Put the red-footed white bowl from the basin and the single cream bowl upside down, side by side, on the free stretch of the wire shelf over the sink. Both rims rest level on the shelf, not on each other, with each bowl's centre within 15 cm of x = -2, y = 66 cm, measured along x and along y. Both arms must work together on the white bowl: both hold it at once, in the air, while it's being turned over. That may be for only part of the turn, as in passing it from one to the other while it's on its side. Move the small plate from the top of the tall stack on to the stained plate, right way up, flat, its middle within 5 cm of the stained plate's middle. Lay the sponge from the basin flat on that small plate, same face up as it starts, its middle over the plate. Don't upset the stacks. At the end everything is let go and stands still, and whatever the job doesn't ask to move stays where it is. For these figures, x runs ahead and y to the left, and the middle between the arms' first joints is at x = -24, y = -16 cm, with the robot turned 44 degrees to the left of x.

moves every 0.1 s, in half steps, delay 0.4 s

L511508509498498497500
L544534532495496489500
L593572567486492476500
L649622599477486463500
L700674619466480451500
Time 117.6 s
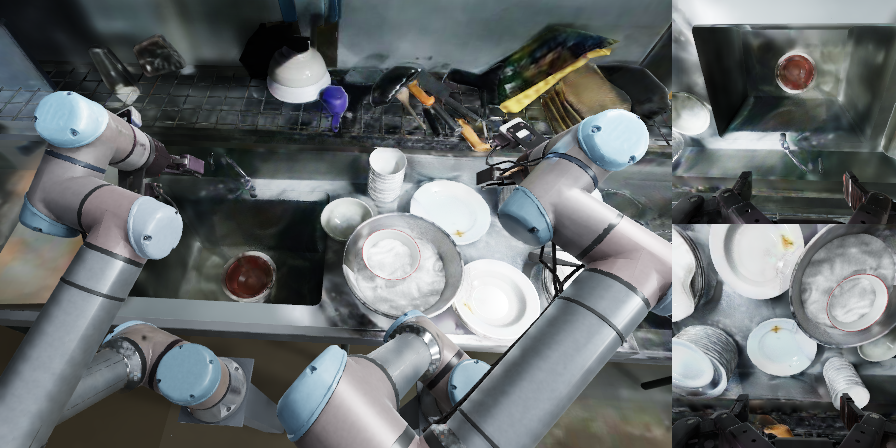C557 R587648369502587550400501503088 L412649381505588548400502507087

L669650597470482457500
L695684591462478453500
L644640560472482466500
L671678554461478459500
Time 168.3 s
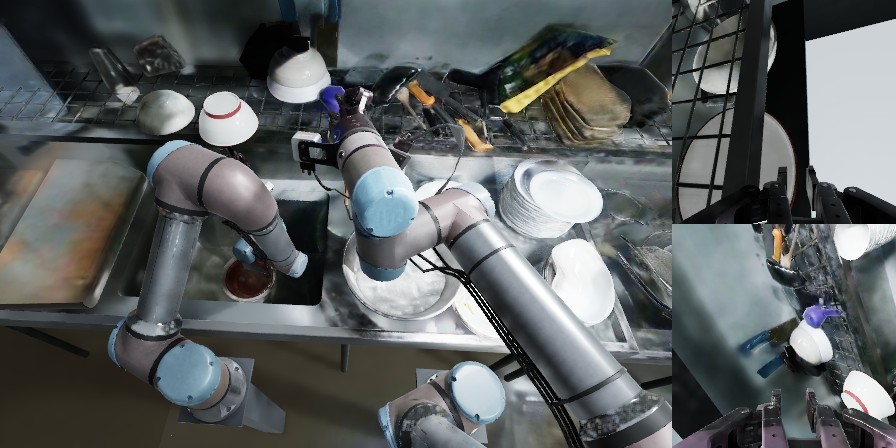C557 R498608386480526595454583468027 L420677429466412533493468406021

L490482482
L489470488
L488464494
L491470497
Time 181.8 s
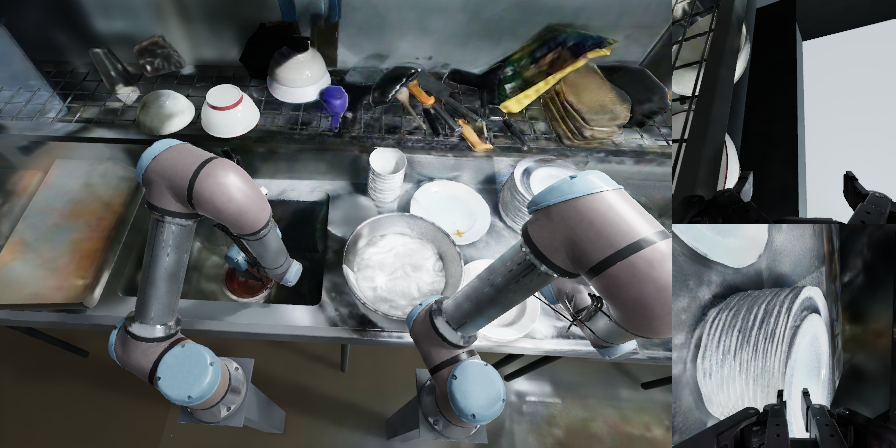C557 R667713401524547585513412545015 L417671420466412532493468405087

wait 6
R502490499
R502478499
R502474499
R501464497
R500458493
R500462493
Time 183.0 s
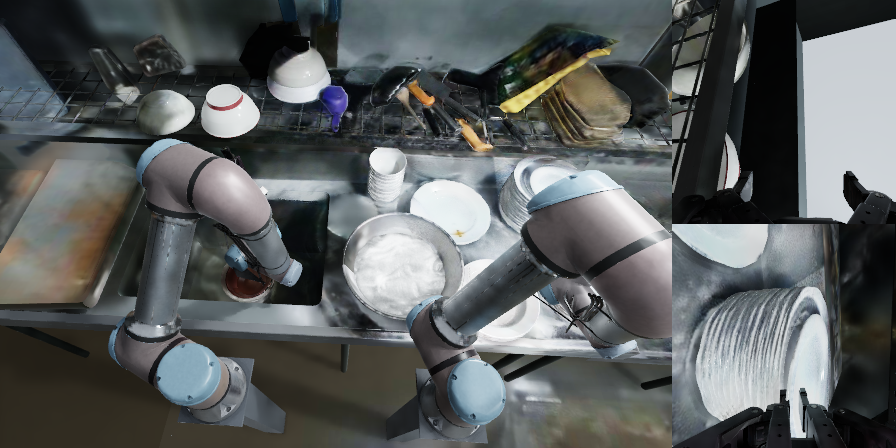C557 R667713401524547585513412545012 L417671420466412532493468405087

R499458491
R498456490
R496462491
R496460491
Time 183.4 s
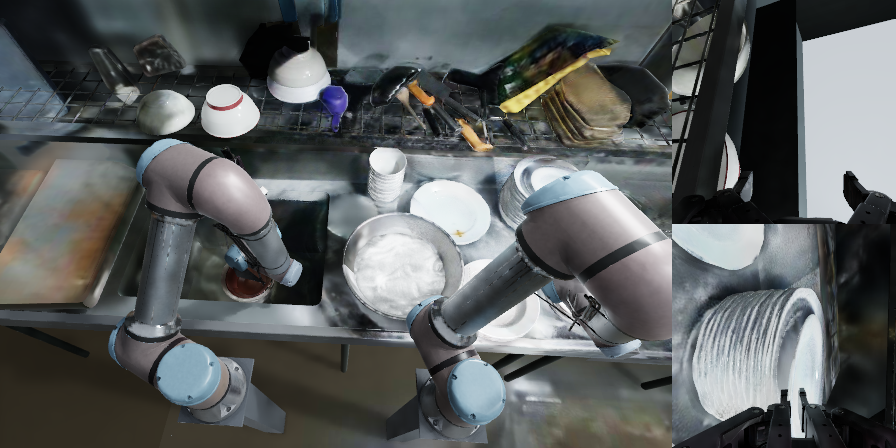C557 R667709400524547585514412545011 L417671420466412532493468405087

R495458489
R496466491
R498474494
R499482496
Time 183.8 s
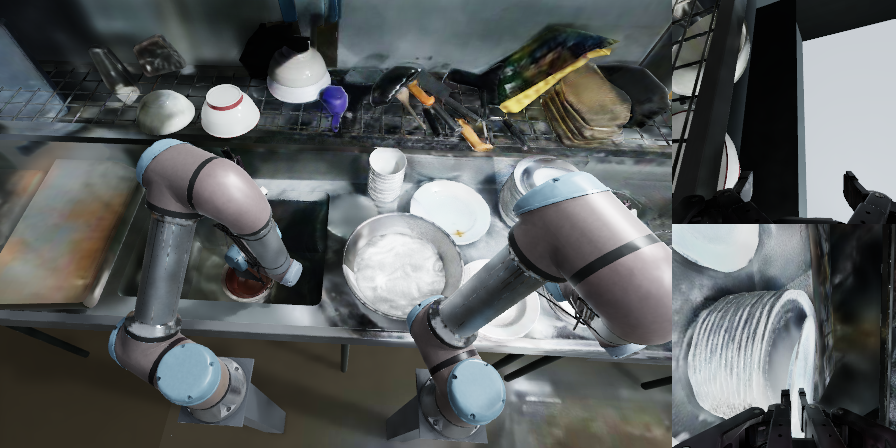C557 R667705399524547585514412545010 L417671420466412532493468405087

R499488498
R499492498
R500492500
R500494500
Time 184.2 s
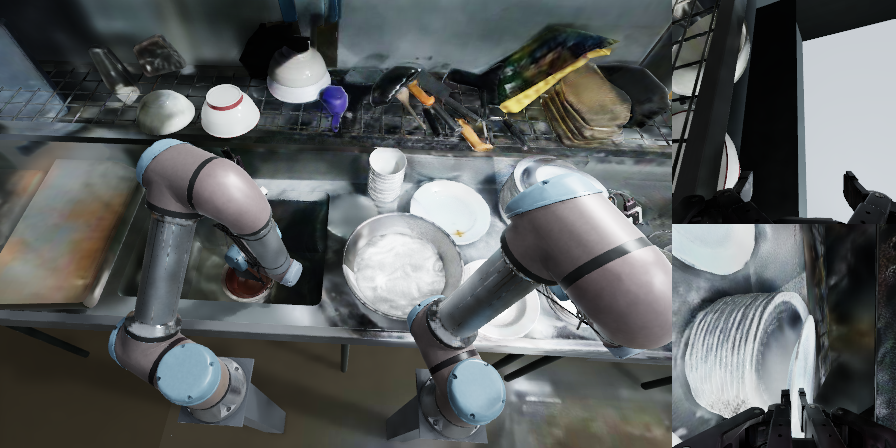C557 R666702398524547585514412545010 L417671420466412532493468405087

R500494500
R500494500
R500494500
R500494500
R500494500
R500496500
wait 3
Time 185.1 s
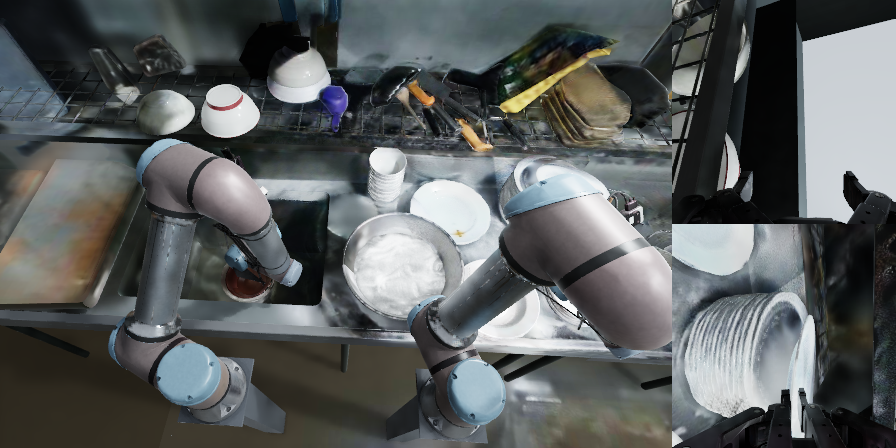C557 R666701398524547585514412545010 L417671420466412532493468405087

hold
R489502505500496500491
R459504514497486499491
R416506527496470498491
R366508539495452496491
R323506547495438493491
R292502547498428494491
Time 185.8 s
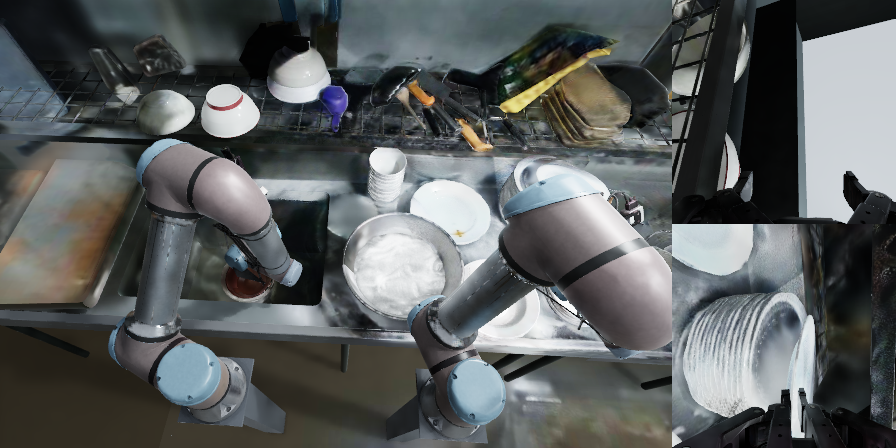C557 R666700398524547585513412545010 L417671420466412532493468405087

R278498542503426493491
R283492534508428494491
R307490524509438496491
R349490515509452496491
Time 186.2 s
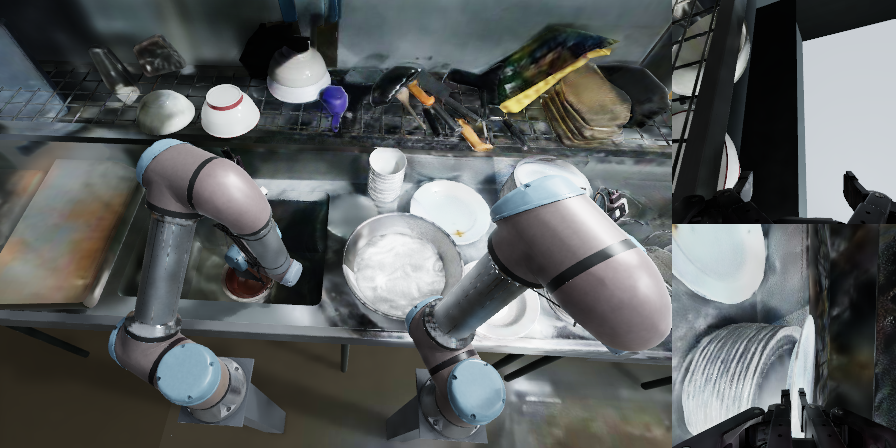C557 R653701402510549587503413548010 L417671420466412532493468405087

R401494508506468498491
R439496503504482499491
R467498501503490501491
R483500500
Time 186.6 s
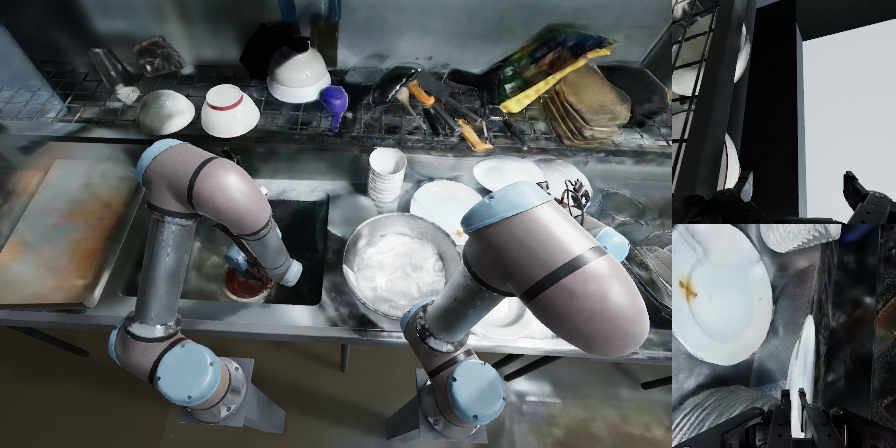C557 R627700407485547587487412545010 L417671420466412532493468405087

R491502501
R496502501
R496502501
R496502501
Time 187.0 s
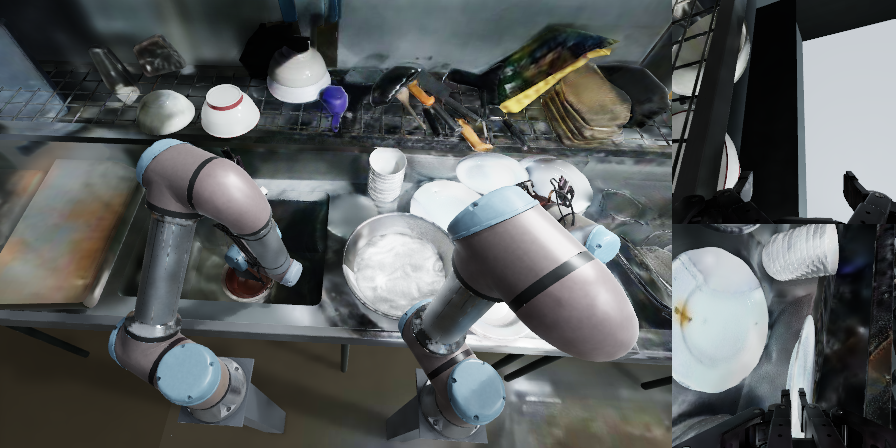C557 R618699407477545586482411542010 L417671420466412532493468405087

R497502499
R497502499
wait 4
R491520501497496499491
R473566504494486502491
R447624505490472502491
R422674503486460505491
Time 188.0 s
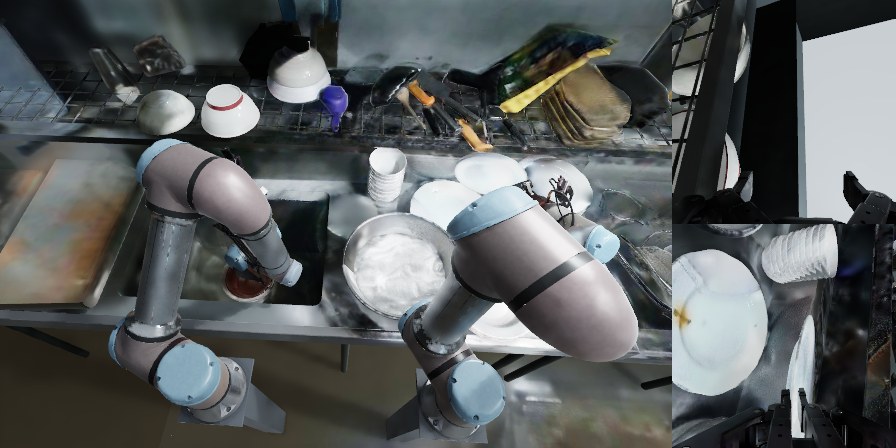C557 R618699407476545586482411541010 L417671420466412532493468405087

R406692497486454505491
R411668494489458505491
R433620491491470504491
R457574494495482503491
R477540494497490502491
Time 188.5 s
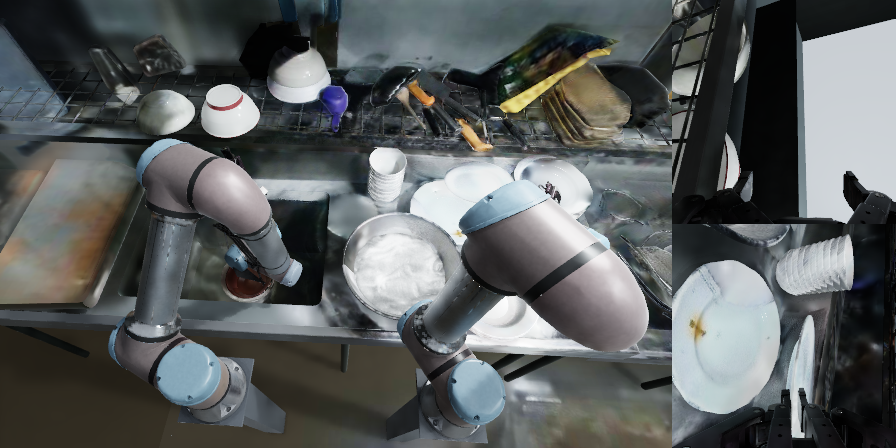C557 R613711408467547582478412542010 L417671420466412532493468405087

R489520498
R494512499
R497506499
R500504500
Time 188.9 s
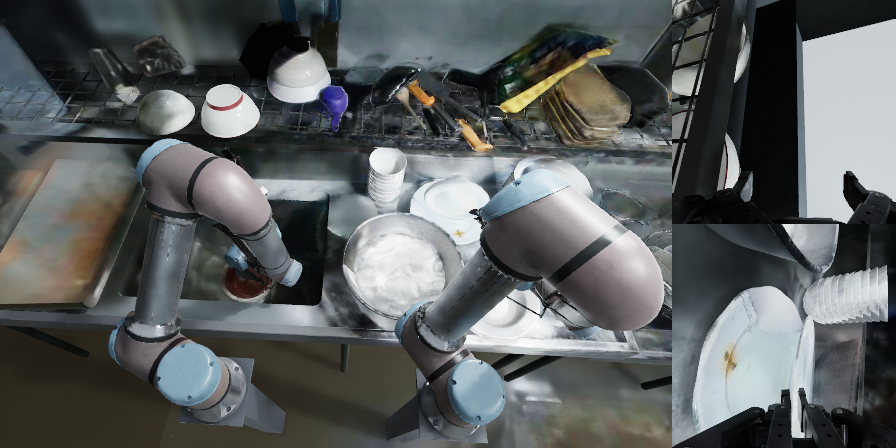C557 R604727407455550574474413542010 L417671420466412532493468405087

hold
hold
R500512500
R500524500
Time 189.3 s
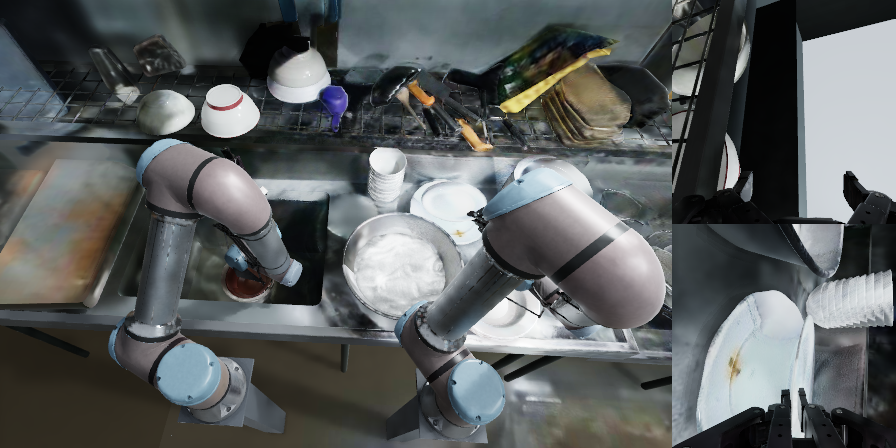C557 R603729407454550574474413542010 L417671420466412532493468405087

R500532500
R500538500
R500540500
R500538500
R500536500
R500532500
R499524498500500500515
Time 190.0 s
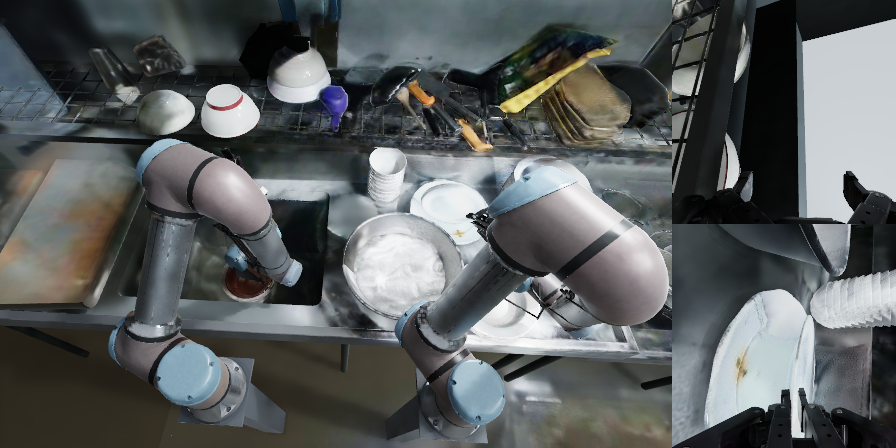C557 R603732407454550573474413542010 L417671420466412532493468405087

R499516498500500500515
R499510498500500500515
R500506500500500500515
R500504500500500500512
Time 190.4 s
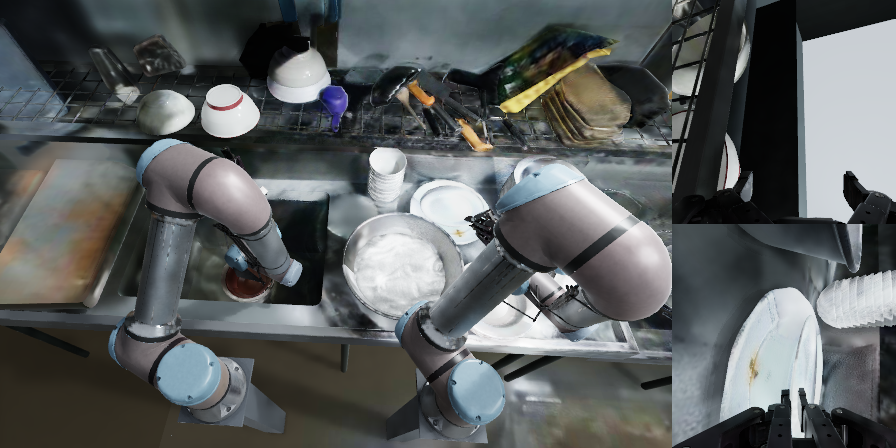C557 R603736407454550573474413542010 L417671420466412532493468405087

hold
hold
hold
hold
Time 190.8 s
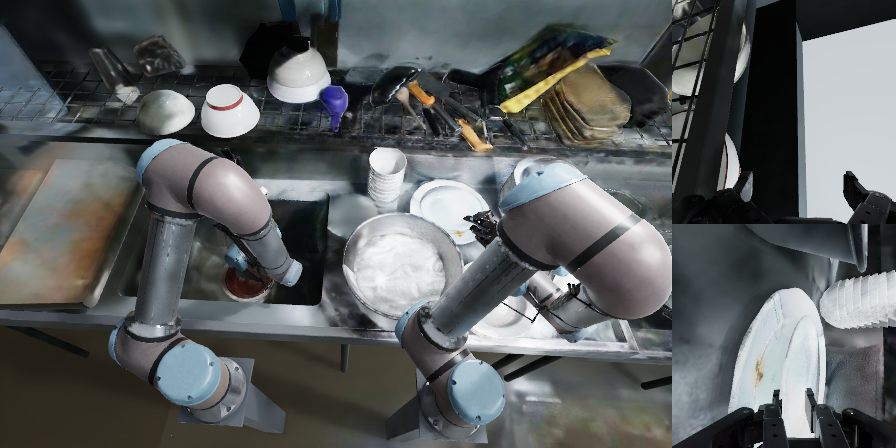C557 R603738407454550573474413542025 L417671420466412532493468405087

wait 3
R501508497492500496500
R502516496483500490500
R503522493478500486500
R505522494477500484500
R511508488481500486500
R515494483487500492500
R515488483492500496500
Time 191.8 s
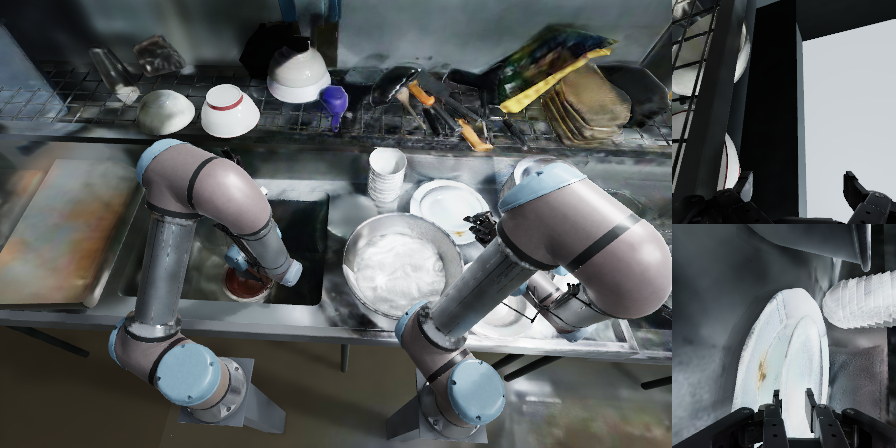C557 R603739406455552572473415545025 L417671420466412532493468405087

R516480477
R521476474
R518476477
R519474475
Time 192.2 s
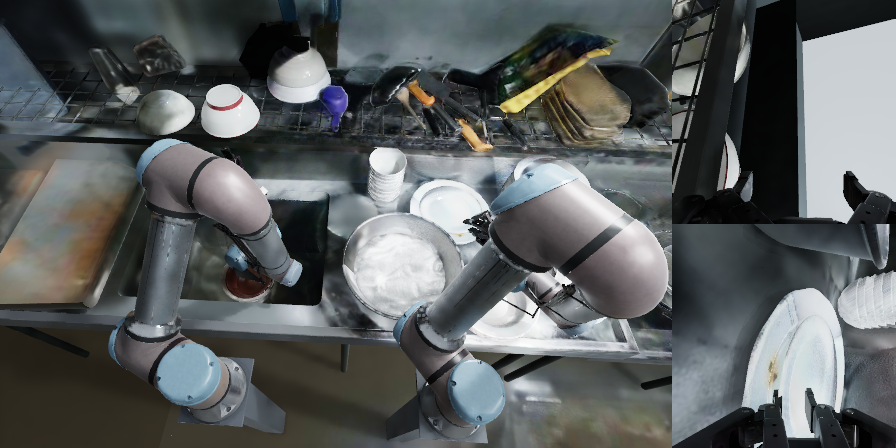C557 R603741405457560567468420551025 L417671420466412532493468405087

R519474472
R514480478
R510486483
R505492489
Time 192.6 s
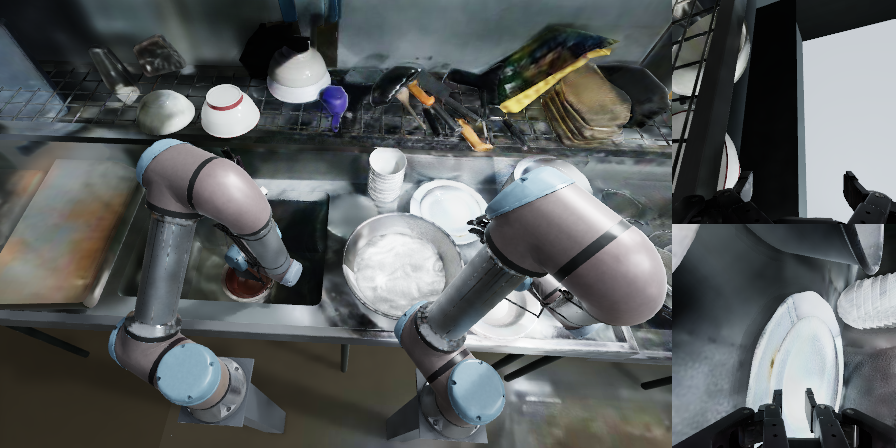C557 R605738402458561567468421552025 L417671420466412532493468405087

R504496495
R502498496
hold
hold
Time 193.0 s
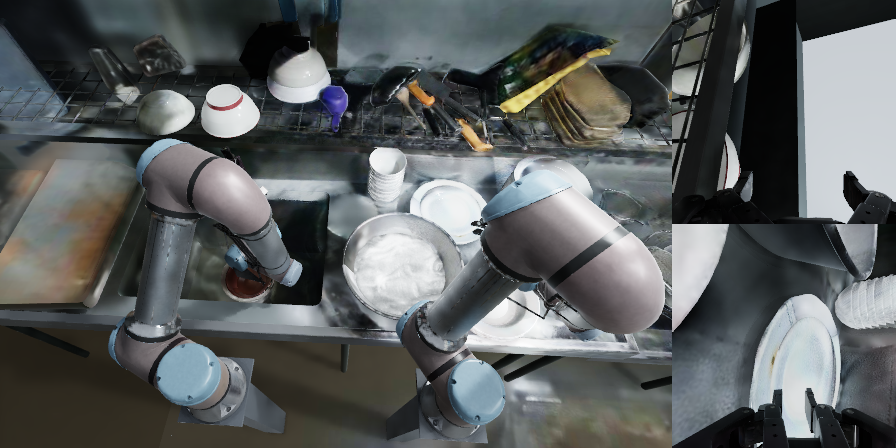C557 R607736400458561567468421552025 L417671420466412532493468405087

R487490499499492488500
R453468496497468461500
R412436488496438425500
R374398473498406392500
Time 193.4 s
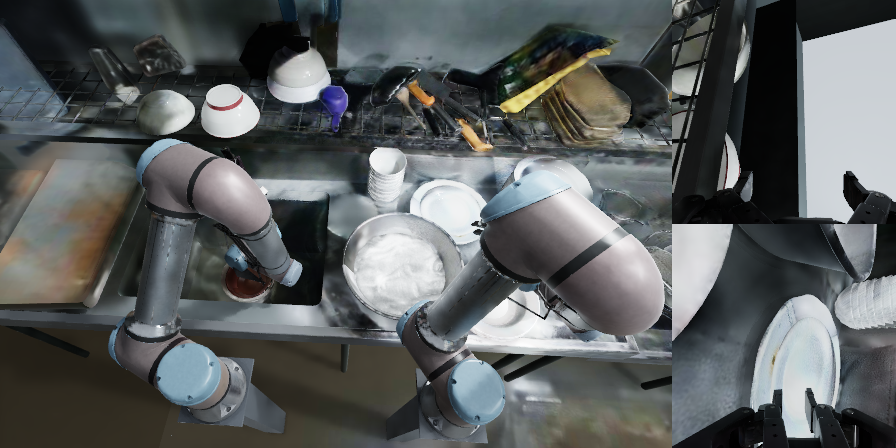C557 R607735399458561567468421552025 L417671420466412532493468405087

R355366457500388371500
R360352442502386370500
R387368442502404391500
R422402454501434424500
R455438470500460454500
